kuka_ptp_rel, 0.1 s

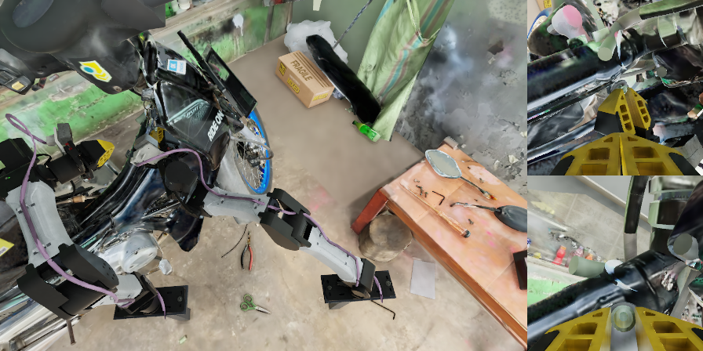R joints 65 142 119 43 43 -43, 387 234 309, 91 31 26, 17 -87 45, 15. L joints 35 79 78 -51 76 -17, 325 343 337, 68 -71 -19, -14 -39 91, 0. Camera -139 -36 908, 52 -2 -85, -7 -100 -2

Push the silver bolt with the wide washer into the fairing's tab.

R: PTP_REL {A1 0.05, A2 0.05, A3 0.17, A4 -0.09, A5 0.15, A6 -0.14}
R: GRIP(0.0)
